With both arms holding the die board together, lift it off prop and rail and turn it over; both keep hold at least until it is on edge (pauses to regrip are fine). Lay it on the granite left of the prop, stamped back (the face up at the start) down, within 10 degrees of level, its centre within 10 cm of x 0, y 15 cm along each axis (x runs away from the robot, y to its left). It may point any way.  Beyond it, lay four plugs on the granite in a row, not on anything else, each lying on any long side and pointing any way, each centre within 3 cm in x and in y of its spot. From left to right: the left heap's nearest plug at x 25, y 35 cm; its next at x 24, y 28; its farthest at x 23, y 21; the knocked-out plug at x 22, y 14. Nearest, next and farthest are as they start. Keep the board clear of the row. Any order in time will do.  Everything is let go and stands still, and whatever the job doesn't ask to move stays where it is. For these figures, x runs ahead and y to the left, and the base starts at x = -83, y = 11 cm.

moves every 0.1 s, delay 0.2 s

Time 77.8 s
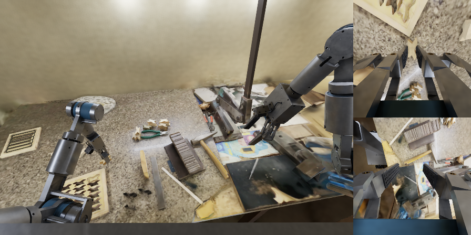C545 R569621348481597514499486599059e617598308 L410688365499600506418496558020e416624287 E500545

L467503523501485494490e496477522
L478502519501487493490e497478520
L487502517502489493490e498480516
L494502515502492494490e499483513
L499502511501494494490e499485511
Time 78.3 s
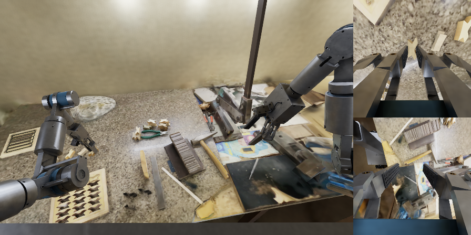C545 R569621348481597514499486599059e617598308 L392690378508599509405505530020e414612299 E500545

L501501508501496495490e499489508
L501500505501498498490e499494505
L500500502e500498502
hold
hold
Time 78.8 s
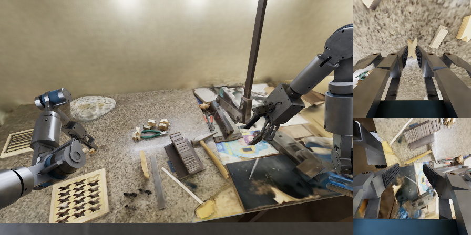C545 R569621348481597514499486599059e617598308 L391691382514598512403511521020e414607303 E500545

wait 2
L500506500
L500512500
L500514500
L500508500
L500505499
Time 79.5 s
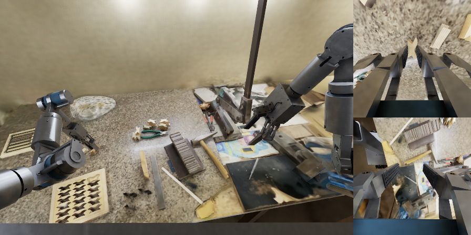C545 R569621348481597514499486599059e617598308 L391694383514598512403511522020e413607303 E500545

L500506500
L500504500500500499516
L500501500500500500516
L500500500500500500514
hold
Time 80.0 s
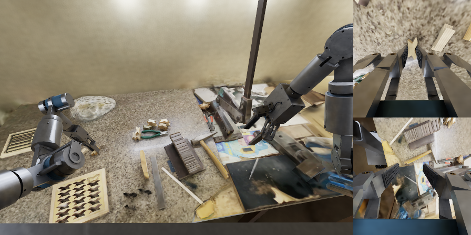C545 R569621348481597514499486599059e617598308 L391697382515598512403512522026e413607303 E500545

hold
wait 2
L500494500
L500488500
L499488501e505493504
L500488501500500500536e506493505
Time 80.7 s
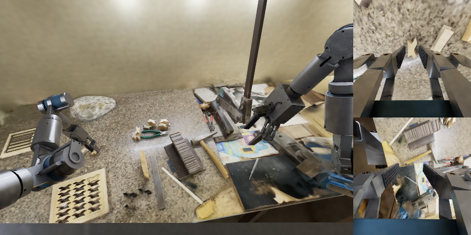C545 R569621348481597514499486599059e617598308 L391695382515598512403512521033e413607303 E500545

L501486500500500500536
L501486500500501500523
L501486501500501500505
L500486501
L501487500
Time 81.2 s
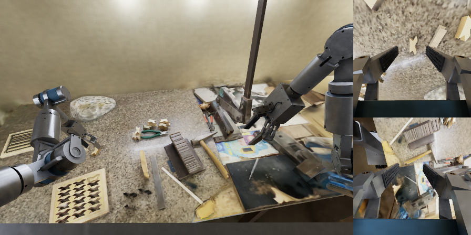C545 R569621348481597514499486599059e617598308 L391688382515598512403512521068e415605304 E500545

L501486500
L500489500
L500496501
hold
hold
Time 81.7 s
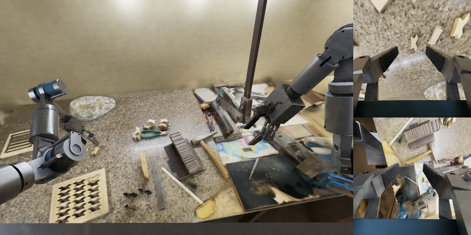C545 R569621348481597514499486599059e617598308 L391682382515598512403512521068e416603306 E500545

hold
hold
hold
hold
hold
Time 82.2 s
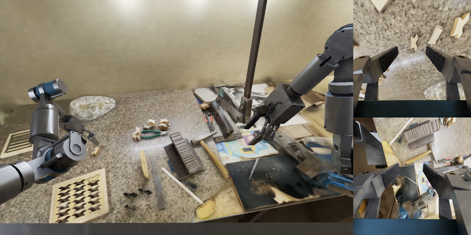C545 R569621348481597514499486599059e617598308 L391682382515598512403512521068e416603306 E500545

hold
hold
hold
hold
hold
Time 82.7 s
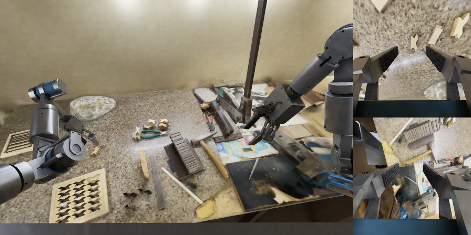C545 R569621348481597514499486599059e617598308 L391682382515598512403512521068e416603306 E500545

hold
hold
hold
hold
hold
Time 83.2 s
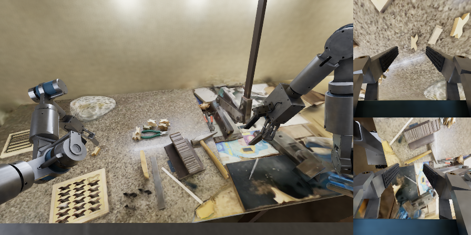C545 R569621348481597514499486599059e617598308 L391682382515598512403512521068e416603306 E500545

done
